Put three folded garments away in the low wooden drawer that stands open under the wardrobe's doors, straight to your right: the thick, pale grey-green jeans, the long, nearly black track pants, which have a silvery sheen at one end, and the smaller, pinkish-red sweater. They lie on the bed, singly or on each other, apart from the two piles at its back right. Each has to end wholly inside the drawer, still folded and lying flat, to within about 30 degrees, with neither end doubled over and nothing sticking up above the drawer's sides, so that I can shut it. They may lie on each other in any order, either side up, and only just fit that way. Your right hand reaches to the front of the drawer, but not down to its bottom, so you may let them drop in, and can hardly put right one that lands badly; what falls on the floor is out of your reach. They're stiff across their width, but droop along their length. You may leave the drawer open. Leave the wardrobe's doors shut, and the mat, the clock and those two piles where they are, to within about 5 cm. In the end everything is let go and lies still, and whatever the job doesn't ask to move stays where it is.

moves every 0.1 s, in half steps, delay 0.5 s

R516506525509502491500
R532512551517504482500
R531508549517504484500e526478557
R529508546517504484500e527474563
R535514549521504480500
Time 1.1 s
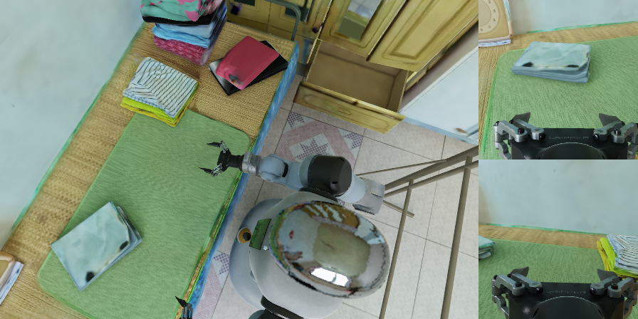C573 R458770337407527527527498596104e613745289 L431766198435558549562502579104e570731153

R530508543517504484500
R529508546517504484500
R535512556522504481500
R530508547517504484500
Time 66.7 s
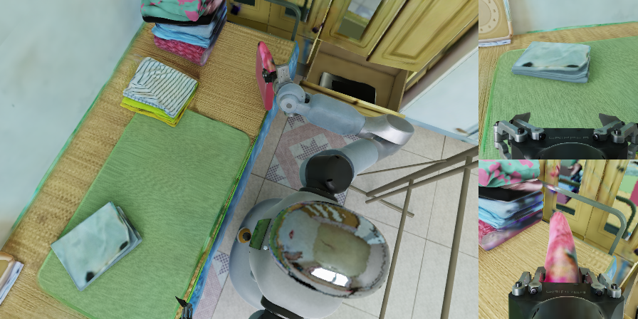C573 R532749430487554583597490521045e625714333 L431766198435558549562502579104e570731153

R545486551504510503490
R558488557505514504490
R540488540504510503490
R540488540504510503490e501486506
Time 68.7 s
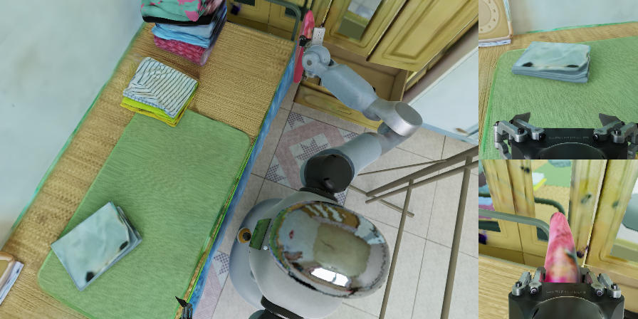C573 R577750469514554583599498484045e625705338 L431766198435558549562502579104e570731153

R561498517503508501490
R581502516503510501490
R554496512503506501490
R554494512503506501490
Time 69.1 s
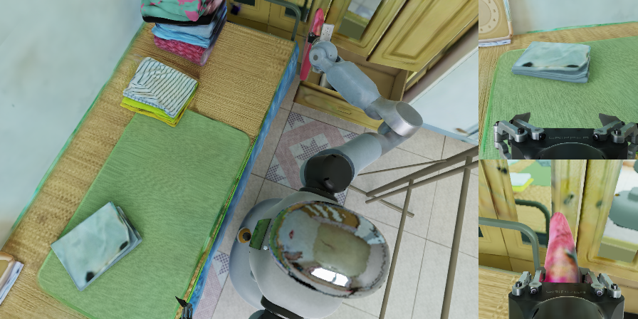C573 R588751474518554582598499479045e626705338 L431766198435558549562502579104e570731153

R558496512503506501490
R575500509504510498490
R555498509504506498490
R541496510503504501490
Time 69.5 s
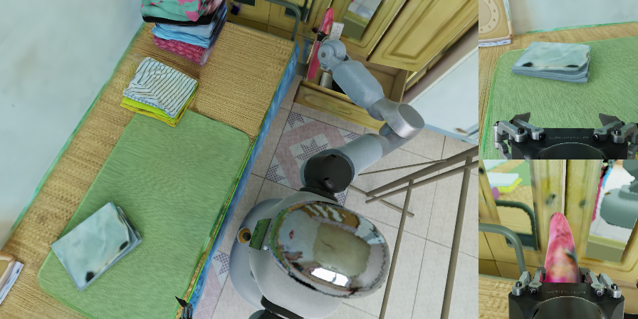C573 R600753476522554581597500474045e627705336 L431766198435558549562502579104e570731153

R540496508
R540496508503504501490e505488497
R533496507
R523494508504504500490
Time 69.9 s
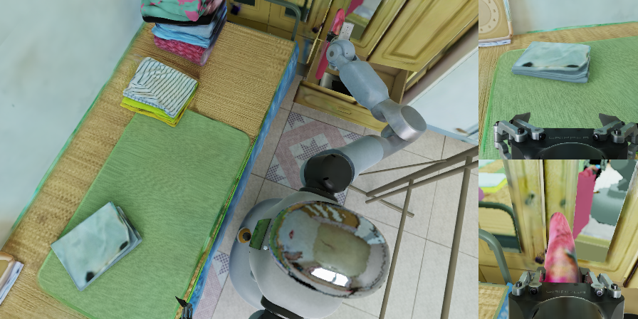C573 R610755477525554580595499470045e628705334 L431766198435558549562502579104e570731153

R515492508
R514494506
R514494506
R517494507
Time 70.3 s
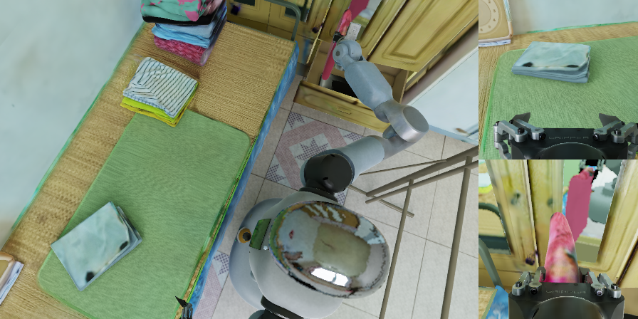C573 R618756477527554579595500468045e629704333 L431766198435558549562502579104e570731153

R517492507502502499490
R512492505
R506490506
R499488507
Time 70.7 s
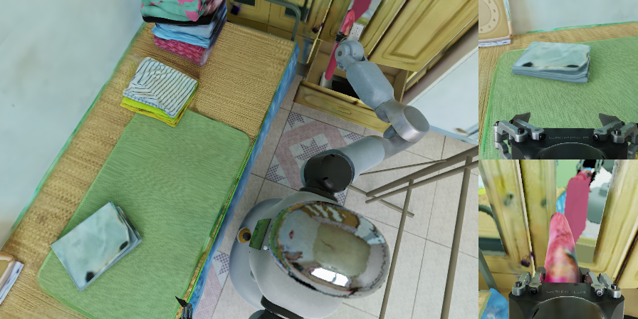C573 R620757478528554580594500467045e629704333 L431766198435558549562502579104e570731153

R499488507
R497488506
R497488506
R498488505
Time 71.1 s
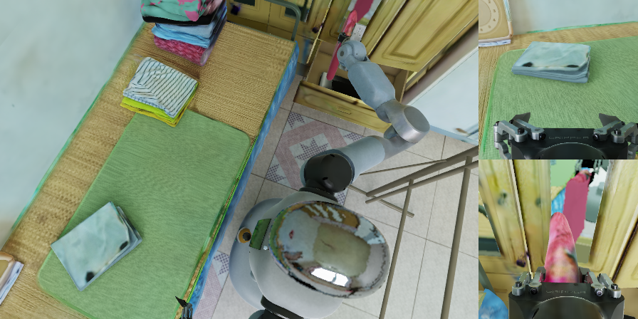C573 R623758477529554579594500466045e629704333 L431766198435558549562502579104e570731153

R497492504
R499496503
hold
hold
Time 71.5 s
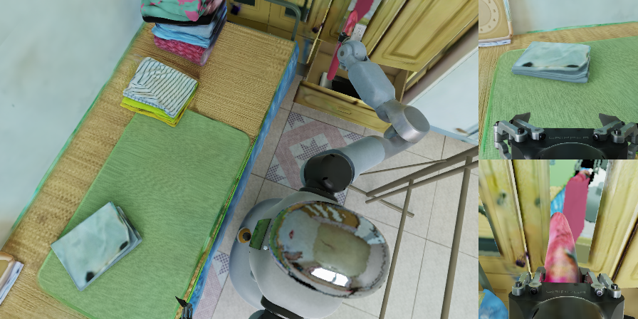C573 R623757478529554579594500466045e629704333 L431766198435558549562502579104e570731153

hold
hold
R514526501501502502490 L471506504499494498500
R528552501 L441512509501486497500
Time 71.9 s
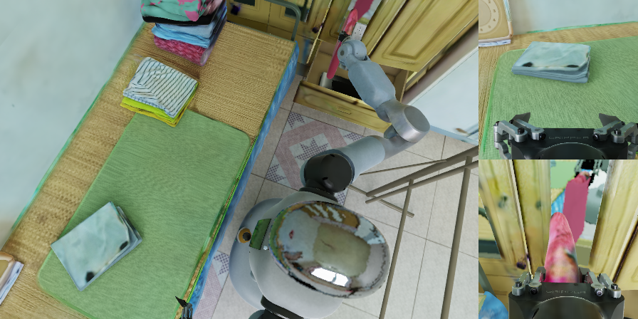C573 R623756478528553580594500466045e629704333 L431766198435558549562502579104e569732153

R537574496498504501490 L426510519502486499500e424532459
R527550495 L456504515502492499500e449498448
R512552496 L461512512498494496500
R500564500500500504490 L446516509498488496500
R500582496 L438518515498488496500
R503556496 L459514513500492496500e425480445
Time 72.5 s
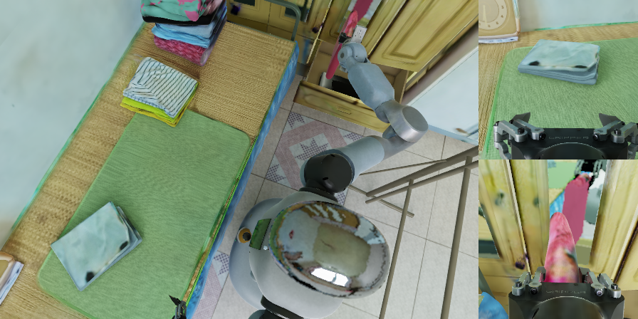C573 R626763479529552580594502465045e628705333 L421768199432559544554500584104e562735149

R500558496e485530501 L456514512498492496500e424490459
R499566498501502502490e481538503 L442514511498488496500
R500584496500502504490 L433514515501488497500
R504560495 L453508509500492500500
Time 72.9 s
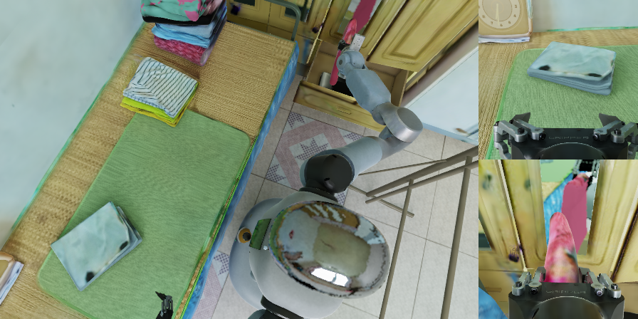C573 R628775479528553580594503465045e626709334 L411769201430560538547500588104e547733137

R503558494 L453510509499490498500e432504491
R501566497500500504490 L440514512500486496500e413506494
R501582493 L428512514499486498500
R506558494 L452508512500492500500
